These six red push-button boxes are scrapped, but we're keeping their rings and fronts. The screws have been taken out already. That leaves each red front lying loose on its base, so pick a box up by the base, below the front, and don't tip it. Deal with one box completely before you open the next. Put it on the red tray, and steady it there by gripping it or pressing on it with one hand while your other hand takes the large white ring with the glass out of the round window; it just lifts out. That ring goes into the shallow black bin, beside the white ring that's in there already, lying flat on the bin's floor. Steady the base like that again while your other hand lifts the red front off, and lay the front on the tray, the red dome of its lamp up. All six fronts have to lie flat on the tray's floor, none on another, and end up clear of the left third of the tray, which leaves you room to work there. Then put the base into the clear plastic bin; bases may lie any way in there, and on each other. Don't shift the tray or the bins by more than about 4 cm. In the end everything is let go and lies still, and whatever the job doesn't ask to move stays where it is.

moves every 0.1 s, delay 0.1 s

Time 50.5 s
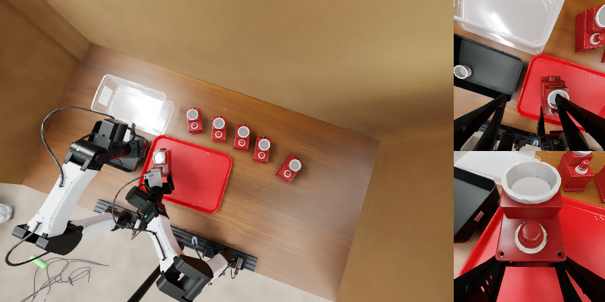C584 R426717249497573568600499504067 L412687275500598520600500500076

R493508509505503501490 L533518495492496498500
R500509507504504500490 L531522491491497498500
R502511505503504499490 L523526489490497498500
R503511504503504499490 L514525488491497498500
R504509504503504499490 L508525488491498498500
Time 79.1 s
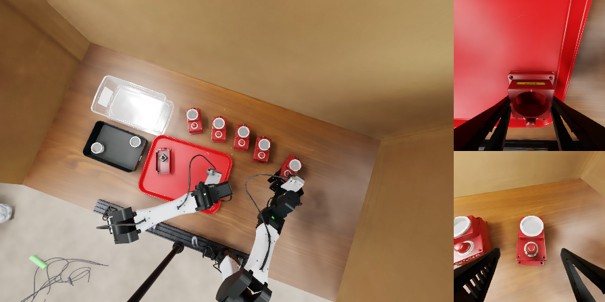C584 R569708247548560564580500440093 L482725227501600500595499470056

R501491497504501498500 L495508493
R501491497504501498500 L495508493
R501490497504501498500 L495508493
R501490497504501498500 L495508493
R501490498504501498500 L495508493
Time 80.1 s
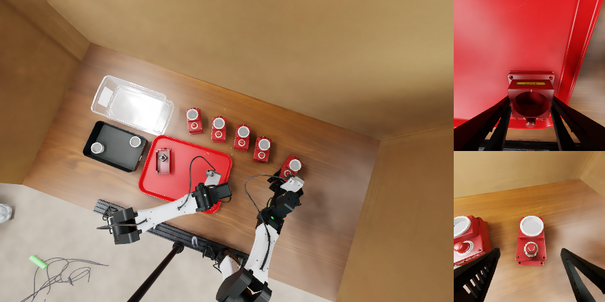C584 R569709246548559565580500440093 L481727225499600499596501470056

R501489499503501499500 L499502499
R501489499503501499500 L499502499
R500489500503501499500 L499502499
R500489500503501499500
R500489500503501499500
R500489500503500499500
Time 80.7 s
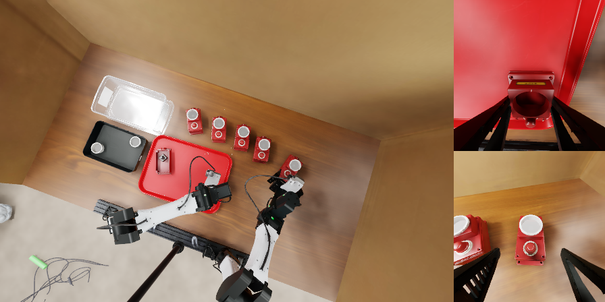C584 R569709246548559565580500440093 L481727225499600499596501471056

R501489500503501498500
R500489500503501499500
R501489499503501499500
R501489499503501499500
R500489499503501499500
R500489499
R501490500 L500500500500500500519
R501490500 L500500500500501500519
R501490500 L500500500500500500513
R501490500
R501490500
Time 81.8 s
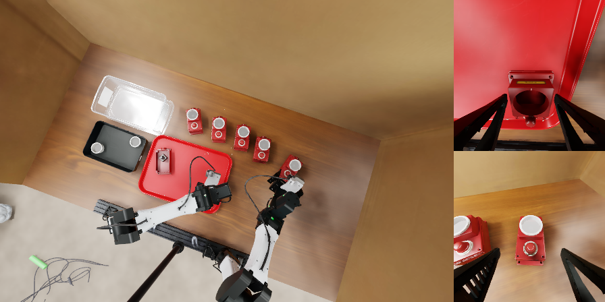C584 R569708246548559565580500440093 L481727225499600499596501471074

R501490500
R501491500
R500494499
R500498499 L505484501501501497500
L509468503502500495500
L508452503502500494500
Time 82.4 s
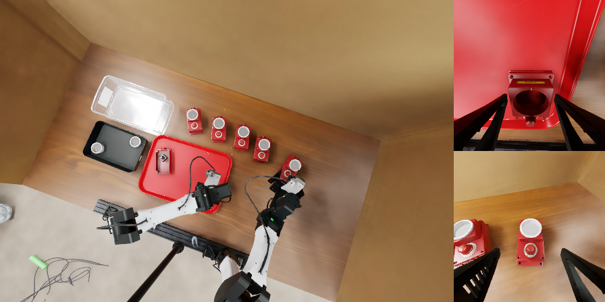C584 R569706246549557566580501440093 L481727225498600499596501470074

L509439504502500493500
L497444512505500493500
L487451521507499493500
L479462524508499496500
L468473530510497498500
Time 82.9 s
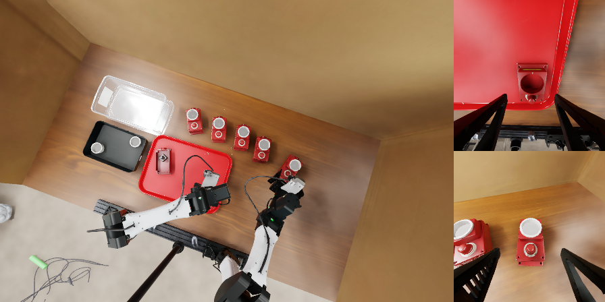C584 R569706246549557566580501440093 L479714226500600500596500471074

L463480533513496498500
L472482526511497497500
L473480527513497497519
L470482528514496496519
L470484526513496498510
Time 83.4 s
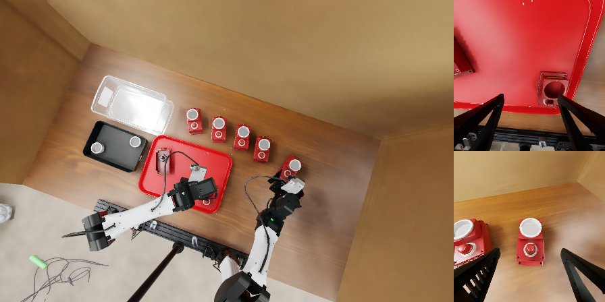C584 R569706246549557566580501440093 L468712234500600510597502477088

L467482529513495498500
L466483530514495497500
L465484529514495498500
L463483530515495498500
L462484531515495498500
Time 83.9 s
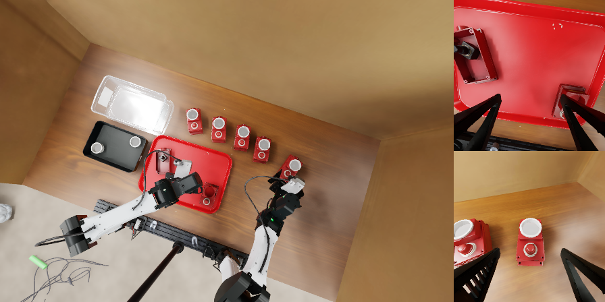C584 R569706246549557566580501440093 L455711242501598522599502486092

L460485531515495499500
L459484531516495500500
L458485531516495500500
L458485530515495500500
L458486529515495501500
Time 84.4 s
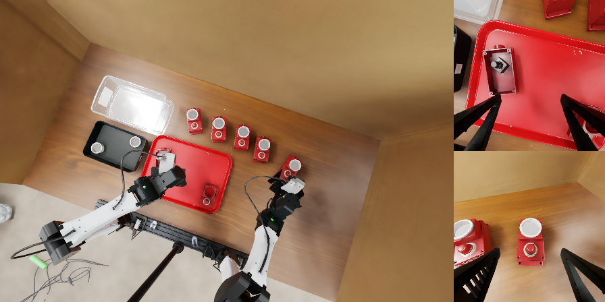C584 R569706246549557566580501440093 L441710252501593536600501496092

L461487527514495501500
L464488523513496502500
L470489520511497502500
L477494515508499501500
L483498512505500500500
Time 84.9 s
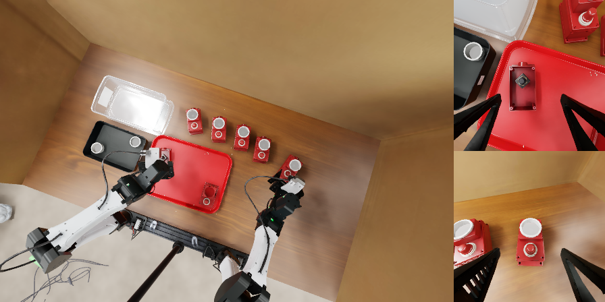C584 R569706246549557566580501440093 L429709260499588547600499503092

L487498507503501500500
L492497505
L496497503
L497499503502502500500
L496500502
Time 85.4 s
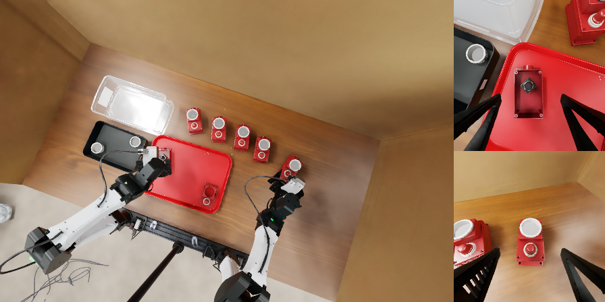C584 R569706246549557566580501440093 L426712262499587549600500504092

L496501502500501501500
L496502502
L497500503
L497500503
L497499503
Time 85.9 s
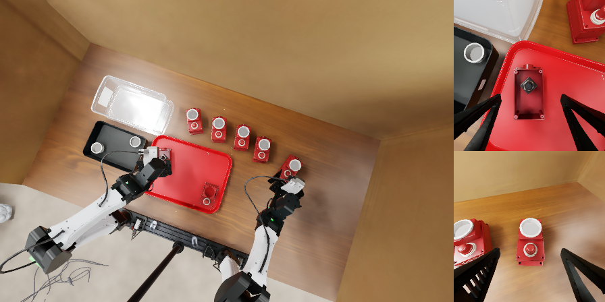C584 R569706246549557566580501440093 L425714262499587549600500503092

L497498503
L496498502
L496498503
L496498503
L497498502
L497498502
L497498502
L497498502
L497498502
L497498502
L497498502
L498498502
L499498501
L500498501
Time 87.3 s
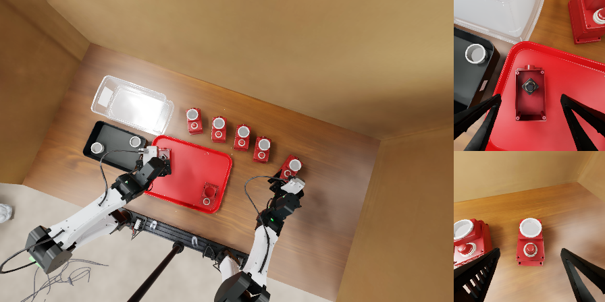C584 R569706246549557566580501440093 L425714263498587548600501503092

L500498501
L500498501
L500498501
L500498501
L500498501
L500498500
L500498500
L500498500
L500502500
L500506500
L500517500500498499500
L499526500500497499500
L496533500500496502500
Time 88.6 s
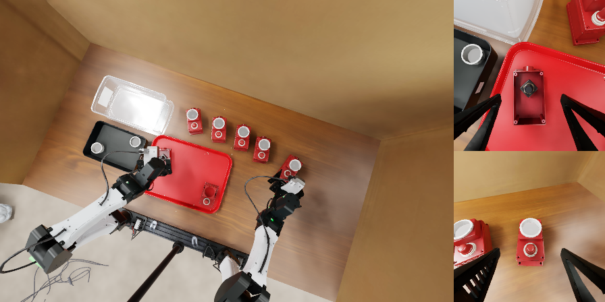C584 R569706246549557566580501440093 L425716263500586551600498503092

L492535500500495504500
L492527501500495504500
L492519501500495503500
L494509501501496502500
L495504502501496502500
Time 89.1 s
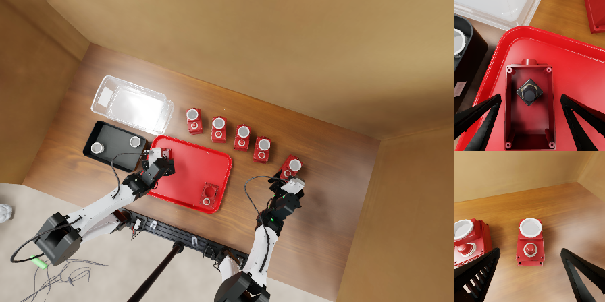C584 R569706246549557566580501440093 L425727263498587550600500504092

L495502501501496502460
L495502502501497502460
L496502502501497502460
L496502502501497502460
L496502502501497502460
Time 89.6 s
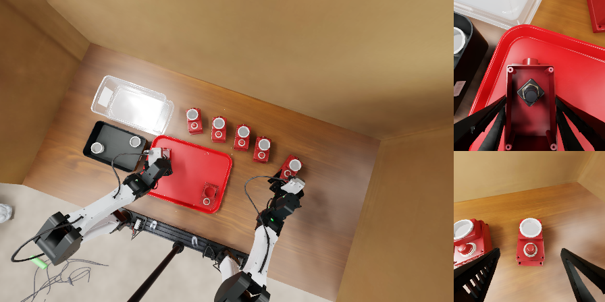C584 R569706246549557566580501440093 L424727263498587550600500505067

L496502502501497502460
L496502502501497502490
L496502502501497502490
L496502502501497502490
L496502501501498502490
L500488505503498500490
